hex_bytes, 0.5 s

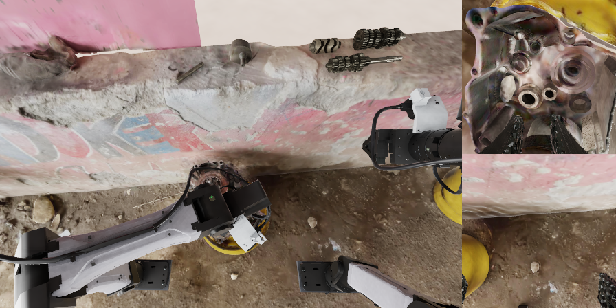R 347 406 222, 2 87 50, 100 -2 0, 94. L 5 599 116, 16 96 21, -75 26 -61, 22. Camera 966, -1 89 45, 100 1 0

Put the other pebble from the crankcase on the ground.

80080080080080080000076E7509C9843812797C5B
